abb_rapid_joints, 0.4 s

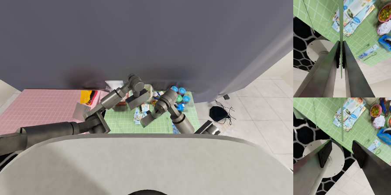R joints 131 -102 -129 -93 18 119 14, 334 -27 279, 17 12 -98, 58 -81 1, 44. L joints -119 -109 141 -77 -23 108 -98, 436 48 253, -13 -10 -99, 61 -79 0, 3. Torso joints 87. Base. Camera 64 2 973, 57 0 -82, 0 -100 1
T_ROB_R: MoveAbsJ [130.5,-101.6,-128.9,-93.2,18.0,118.5,13.9], vmax, fine, tool0;
T_ROB_R: g_MoveTo 44.2;
T_ROB_L: MoveAbsJ [-119.2,-108.7,141.4,-77.3,-22.6,108.1,-97.6], vmax, fine, tool0;
T_ROB_L: g_MoveTo 3.5;
Set_torso [87.2];
Set_base [0.0,0.0,0.0];

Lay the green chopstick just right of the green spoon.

T_ROB_R: MoveAbsJ [137.1,-103.3,-128.0,-92.2,22.1,123.1,15.2], vmax, fine, tool0;
T_ROB_R: g_MoveTo 43.7;
T_ROB_L: MoveAbsJ [-120.8,-111.2,145.1,-85.2,-26.3,116.1,-106.1], vmax, fine, tool0;
T_ROB_L: g_MoveTo 0.0;
